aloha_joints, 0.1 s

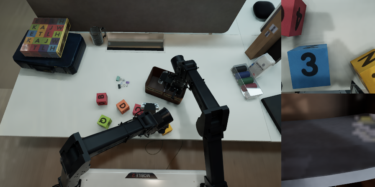R joints 15 140 128 -73 1 -50, 480 -176 43, 7 1 -100, 91 -42 6, 17. L joints -57 115 91 -55 -17 -52, 274 -28 76, 30 0 -95, -5 -100 -2, 75. Camera 55 -1 895, 42 2 -91, 3 -100 0
[-1.000, 2.007, 1.594, -0.964, -0.300, -0.911, 0.85, 0.270, 2.435, 2.239, -1.272, 0.025, -0.880, 0.20]

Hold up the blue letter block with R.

[-0.994, 1.989, 1.563, -0.956, -0.334, -0.986, 0.87, 0.270, 2.435, 2.239, -1.272, 0.025, -0.880, 0.21]
